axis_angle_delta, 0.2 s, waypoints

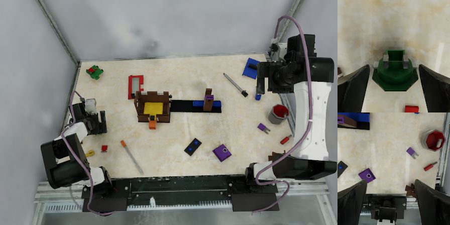R 259 -331 328, 55 0 -84, -2 -100 -1, 75. L 286 382 28, 59 3 -81, 7 -100 2, 75. Camera -194 7 963, 51 2 -86, -2 -100 -4

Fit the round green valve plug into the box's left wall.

right position: 0.1 0.0 0.0; rotation: -0.91 0.09 0.41 0.3; gripper: 7.5
left position: -0.1 0.0 0.0; rotation: 0.82 0.57 0.03 0.8; gripper: 6.2
